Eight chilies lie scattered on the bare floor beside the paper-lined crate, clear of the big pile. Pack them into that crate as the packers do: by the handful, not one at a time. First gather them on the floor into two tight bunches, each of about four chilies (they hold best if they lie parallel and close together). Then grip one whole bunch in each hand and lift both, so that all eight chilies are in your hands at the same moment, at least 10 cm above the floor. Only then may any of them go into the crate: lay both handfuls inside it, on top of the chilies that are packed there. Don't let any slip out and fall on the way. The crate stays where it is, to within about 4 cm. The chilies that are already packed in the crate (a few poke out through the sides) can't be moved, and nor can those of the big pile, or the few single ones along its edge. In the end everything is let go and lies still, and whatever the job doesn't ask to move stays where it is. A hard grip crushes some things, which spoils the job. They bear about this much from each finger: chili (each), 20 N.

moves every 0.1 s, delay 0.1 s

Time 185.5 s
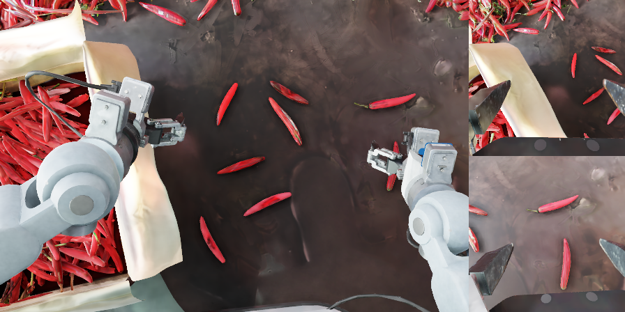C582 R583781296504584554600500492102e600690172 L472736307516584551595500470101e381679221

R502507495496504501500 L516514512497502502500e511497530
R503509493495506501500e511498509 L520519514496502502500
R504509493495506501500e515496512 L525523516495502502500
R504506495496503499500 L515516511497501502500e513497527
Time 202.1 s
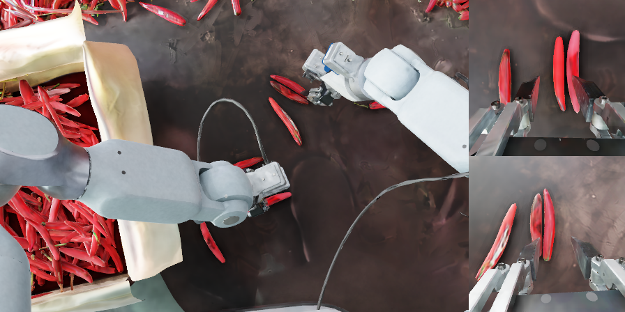C582 R544802332463591520548500588043e608679254 L515804275524596509536500407043e428671273

R524496495499494499500 L493496508500502500500
R527498493499491499500 L494496509500504500500
R542500496499491497500 L490497513501504501500
R542501495499490496500 L490499514
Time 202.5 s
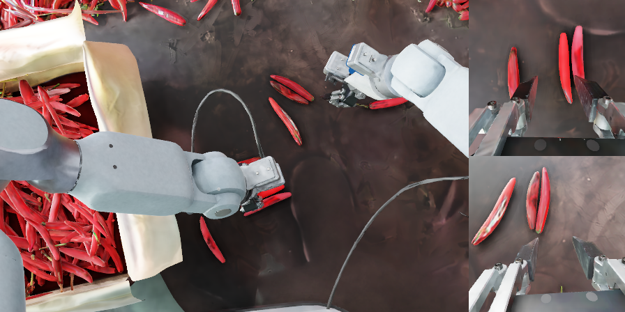C582 R555801330463592515537500593044e612675254 L513802277525597508531500405043e426668274

R539500495499490497500 L489500514
R533500496499492498500 L491500513
R535500496500491497500 L491500513
R536500495500488496500 L491500513
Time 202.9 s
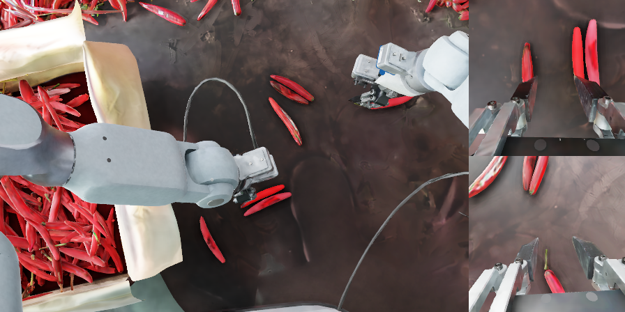C582 R567801328464593509523499597044e614671256 L510802281525597508531500405043e425666275

R528500496499492497500 L492501511
R525500497499492498500 L493501510
R525500496500489498500 L494501509
R521500498500493497500 L494500510
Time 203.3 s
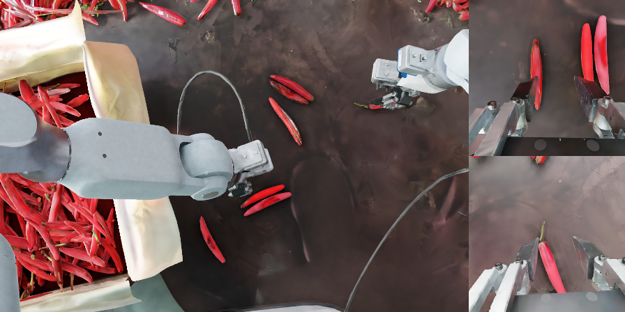C582 R578801327466594504508499600044e614669257 L507802284524597508531500405043e424664275

R517500498500493497500 L494500508
R516500497500491498500 L495501507
R516500497500491498500 L494501508
R509500498500495499500 L496501506
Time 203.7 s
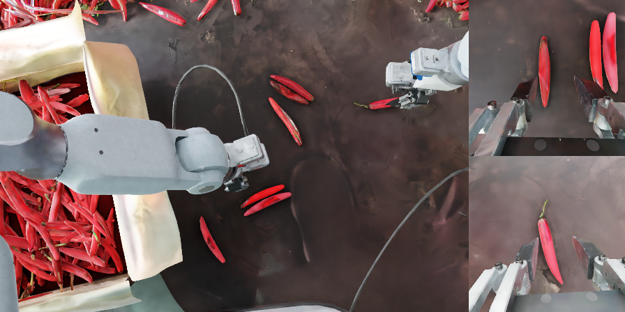C582 R584801326469595501496498600044e614668258 L506802286524597508531500405043e424663275

R506500499500495499500 L496501505
R506500498499493499500 L497501505
R507500499500493498500 L496500505
R507500499500495498500 L496500505
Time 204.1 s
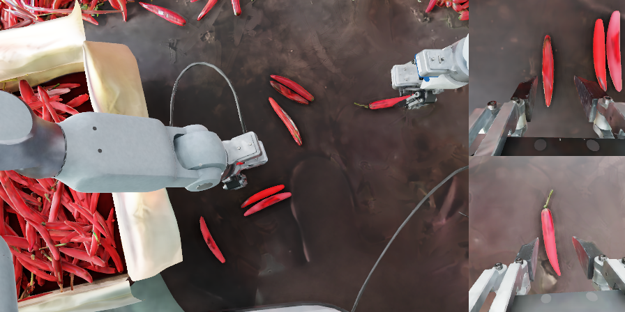C582 R587801326471596498488498599044e613668260 L505802287524597508531500405043e424663275

R505500498500496499500 L497501504
R505499499500495499500 L498501504
R505500499500493499500 L497501505
R504500499500494499500 L497500504
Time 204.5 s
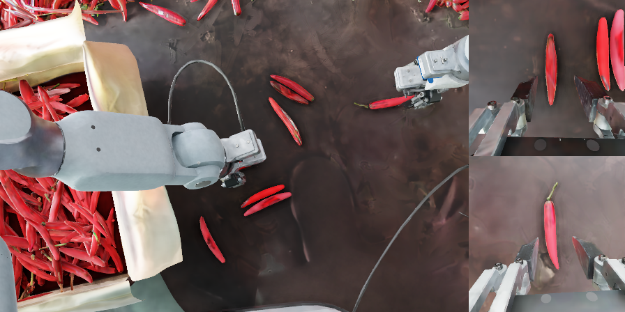C582 R589801325473596496480498598044e613668260 L505802288524597508531500405043e423663275

R503500499500497499500 L498500503
L498501503
L499501502
L499501502
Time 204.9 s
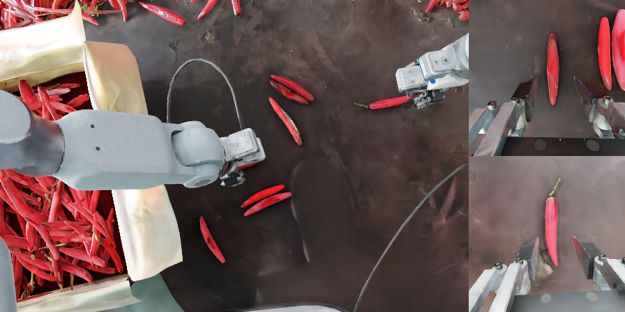C582 R590801325474597496478498597044e612668261 L504802289524597509531501405043e423663276

hold
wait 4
R498507498499500500494 L501507500500500500494
R496513496498500500494 L502514500500500500494
R493519495498500500488 L503518499499500500488
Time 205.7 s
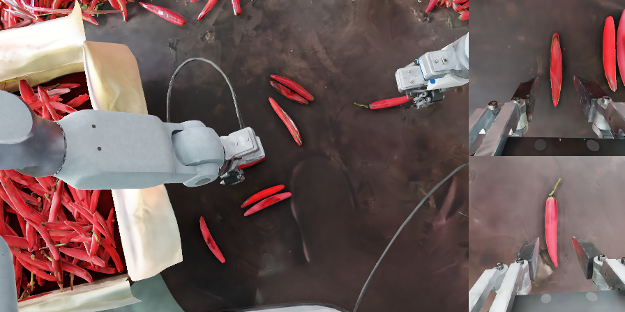C582 R589803325474596495477499597039e611669262 L504804289524597509531501405039e425664275

R494521496499501500489 L503519500499499500489
R497517498500501500492 L502515501500499500492
R498512499 L501511500e501512494
R499506500500500500488 L501506500500500500488e498508495
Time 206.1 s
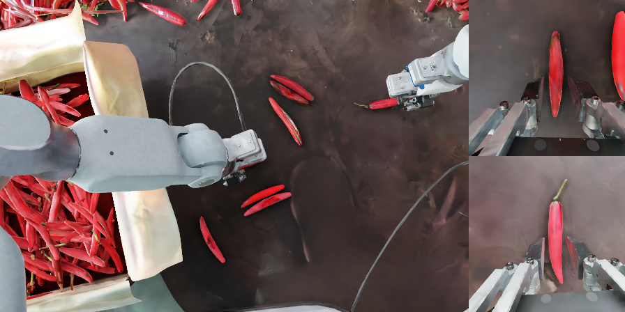C582 R587809324474596494478500597029e606673263 L505810289524597509531501405028e427668274

R499504500500500500494 L501502500500500499494
R500502500500500500488 L500500500500500500488
R499502499500500500488 L500500500500500500488
R499501499500500500489 L501500499499500500489
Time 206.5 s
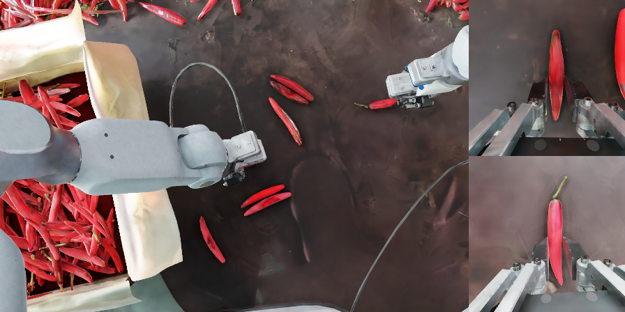C582 R587809324474596494477500597014e606673263 L505811290524597509531501405014e427670273

R499501499500500500494 L501500499499500499494
R502491500 L499492500
R505480501 L496484499
R493476507500504500500 L497482499500498500500
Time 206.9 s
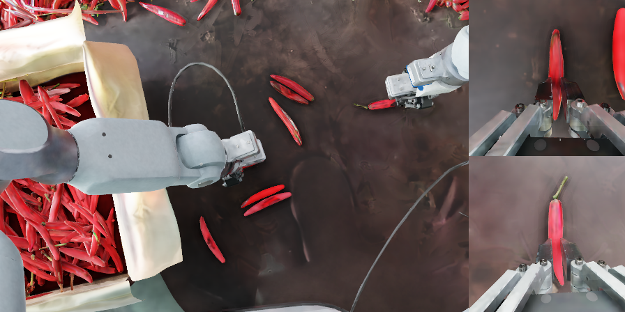C582 R588807323474596494477500597011e607672263 L504809289524597509532500405009e425669273

R476478513500507500505 L500485497500497500500
R463479514501506501500 L500488495500496500500
R464486514501508501500 L502489494500496499500
R465494512500511501500 L502491492499496499500
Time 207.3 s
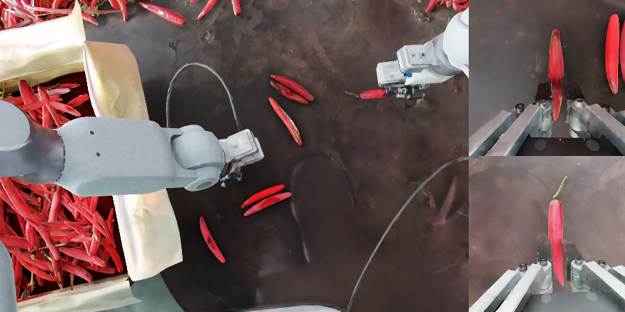C582 R578800328475597497489500599011e610669263 L504804288524597511537501407009e422667273

R464498511500511501500 L503492491499496500500
R462499511501511501500 L504493490
R463499512501513501500e492513499 L505495488e502495503
R469499509500510501500e492512498 L503497490e504494505
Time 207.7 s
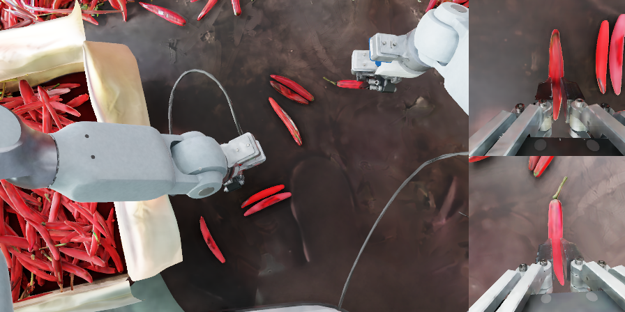C582 R565800332475597502507500600011e608671263 L505801285523597511541500409009e420666273

R469498509500511501500 L503497492
R473499510500513501500 L504497492
R476499506500509502500 L504498493
R481499505500509501500 L503499493
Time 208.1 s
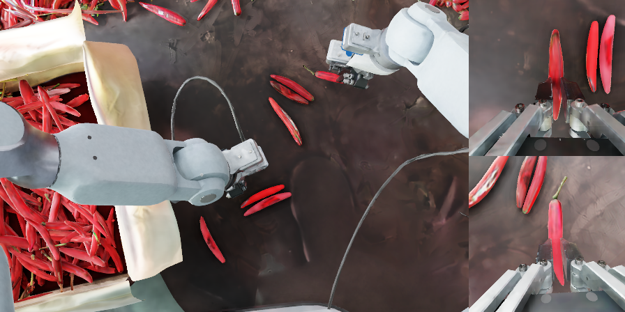C582 R554799335474596505521500598011e605675263 L506800283523597511541501409009e421666273

R484499506501511500500 L503499493
R481498506501510501500 L503499492e504497503
R487499502500505501500 L503499494e505496504
R491499503500506500500 L502499496
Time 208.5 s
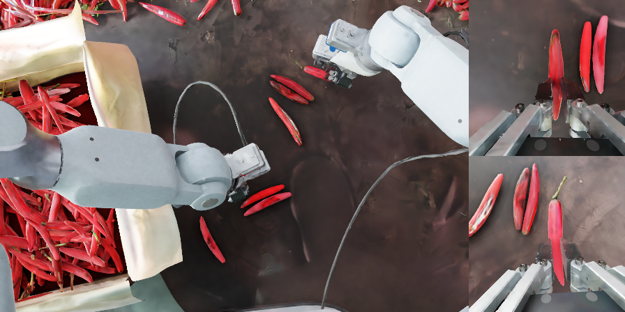C582 R549799336475596509533500594011e603677262 L507800281523597511541500409009e422665274

R491499504500508500500 L501499498
R488499503500507501500 L502499497
R491499502500506501500 L502500497
R494499502500505501500 L502500496
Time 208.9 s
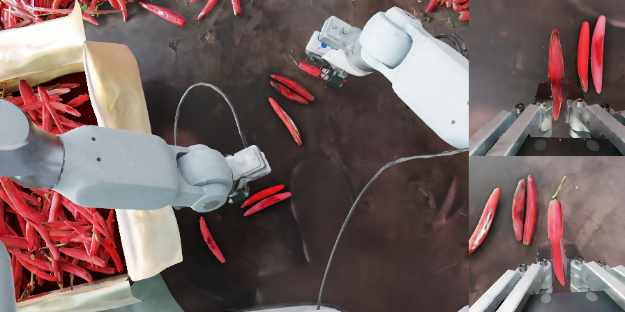C582 R547799338476596511543500590011e602679261 L507800281523597511541501409009e422665274

R493499502500506500500 L502500496
R492499503500508500500 L502500495
R491499502500508501500 L502500495
R495499501500504501500e501498502 L502500495
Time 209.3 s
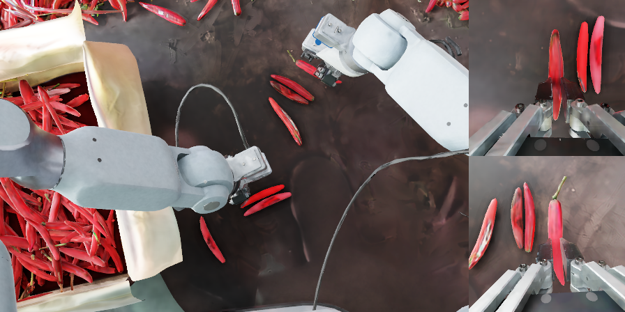C582 R545799338478597514552500586011e601680261 L507800280523597511541501409009e423665274

R497499500e502495503 L502500497
R501498502 L502500497
R503498502 L501500498
R502499501 L501500498
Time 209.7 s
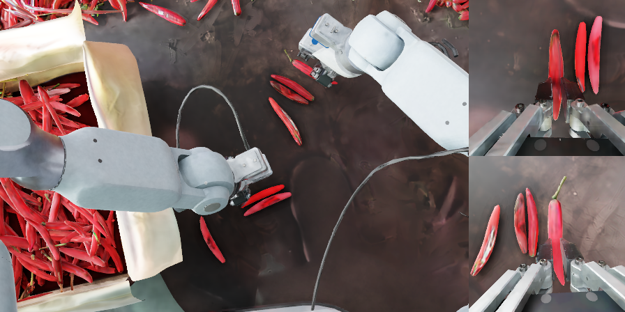C582 R543799338477596514552500585011e601680261 L507800280523597511540501409009e423665274

R502499501 L501500498
hold
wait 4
R493507500 L507506498
R487514499 L513513495
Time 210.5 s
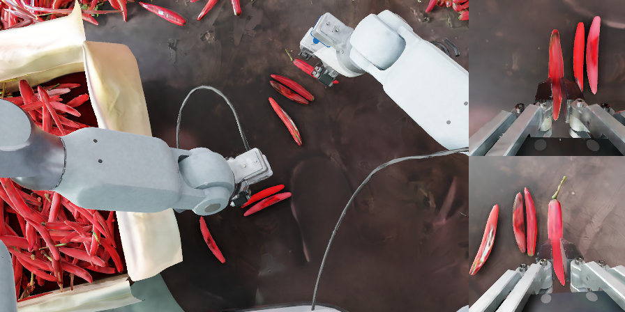C582 R544800339477596514553500585011e600681262 L508801279523597511540500408009e424667274

R482521498 L515520497
R484525498 L513523500
R491521500 L508520503
R497516500 L502515504
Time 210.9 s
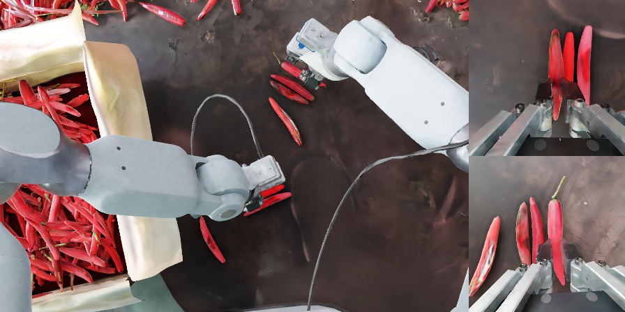C582 R537807339477596514552500585011e594684263 L515808277524597510540500408009e430672272

R501509500500501499514 L498508506501500500509e498509494
R500505498500500500509e499496505 L498504504501500500509e496507495
R501493497500500500506e509491503 L496492501500499500507
R506482497 L494481501
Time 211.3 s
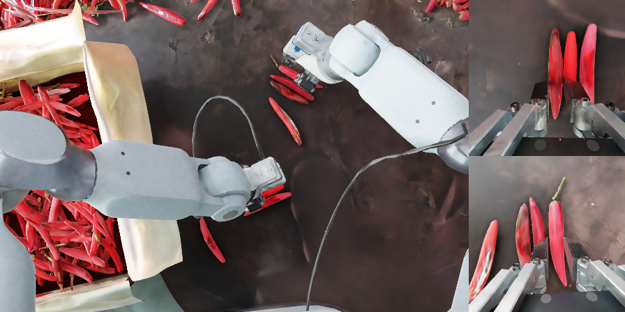C582 R537809338477596514553500585020e594684263 L514810277524597510540500408017e429674271

R504480493501503501524 L492478497501494501540
R496483488502506503524 L491481492501489501540
R494491481502508503517 L491488482500484501530
R493494479502510504500e518501479 L490493480500481502511
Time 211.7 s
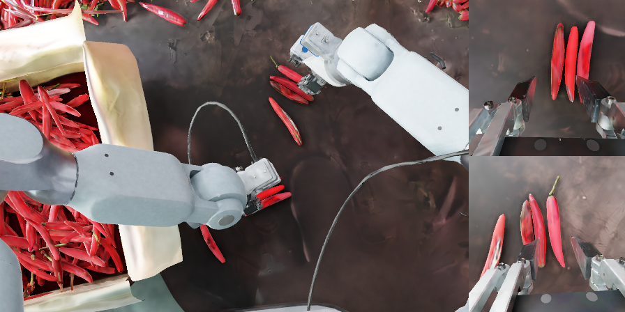C582 R539802335477595518560499580043e602682258 L509803275519597515553503416055e423675268

R492496479502510504500e516500480 L492496479500480502500
R495498480503510503500 L492496481500480502500
R492500480503510504500 L492498483499480502500
R493500481503510504500 L492499484499481502500
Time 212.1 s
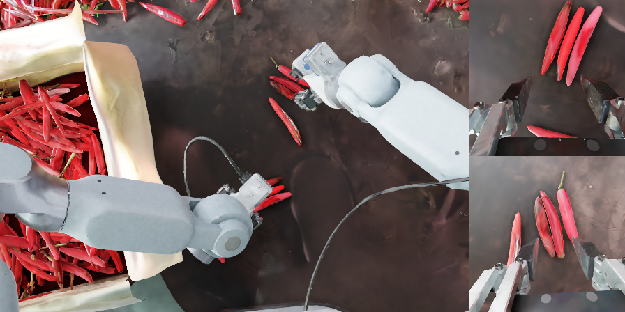C582 R537801327475593526571500570044e607683250 L506802267511598519575505434057e419683261

R494499483503511503500e509500485 L492499486500480502500
R494499484503511503500e509498488 L492500485499480502500e495524473
R495500484503508502500 L493500486499480502500e496524472
R495501484503507502500 L493500487499479502500
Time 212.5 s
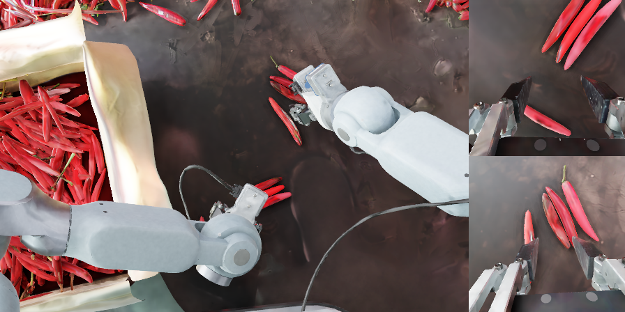C582 R536801322476591534581500558044e610685244 L502802261501598521591507458057e419690253

R496501486501504501500 L494500488498480502500
R496500487e504495501 L494500489498480502500
R497499490e505492505 L494500492499480502500
R498500491 L494501492498480503500
